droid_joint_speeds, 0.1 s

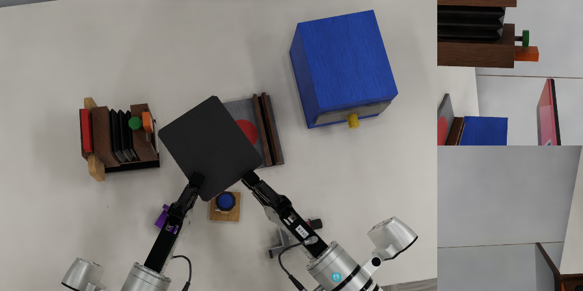R joints -21 116 -138 -70 4 -46 91, 308 -44 168, 83 56 1, 1 0 -100, 16. L joints 8 -112 154 68 143 -49 -251, 319 33 164, 83 -55 1, 0 1 100, 7. Camera 168 24 921, 26 -4 -97, -14 -99 0

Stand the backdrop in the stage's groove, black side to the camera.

[-0.28, -0.27, -0.11, 0.00, -0.04, -0.38, 0.02, 0.74, -0.33, 0.27, -0.01, -0.06, 0.18, 0.01, 0.01, 1.00]
